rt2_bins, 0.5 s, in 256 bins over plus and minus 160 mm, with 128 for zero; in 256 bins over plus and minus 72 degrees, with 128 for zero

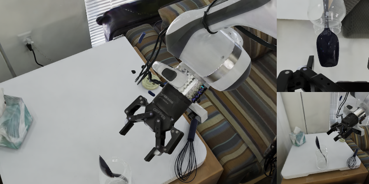R 550 223 240, 29 80 -52, -92 38 6, 88. Camera 381 515 929, 28 -52 -81, -88 -47 0

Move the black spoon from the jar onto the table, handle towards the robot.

0 129 130 126 128 126 128 0
